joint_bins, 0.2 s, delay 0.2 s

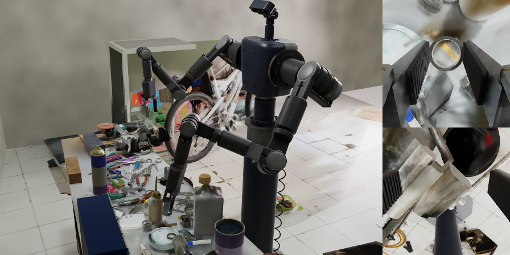R joints -53 67 94 -103 26 145 48, 447 -429 188, -7 1 -100, -72 -70 5, 75. L joints -126 -72 120 -88 -35 97 10, 614 391 91, 19 -14 -97, -64 -76 -1, 32. Camera 994 1675 901, -32 -88 -34, -94 35 0

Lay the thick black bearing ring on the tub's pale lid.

128 128 128 128 128 128 128 254 114 127 128 164 123 113 155 93
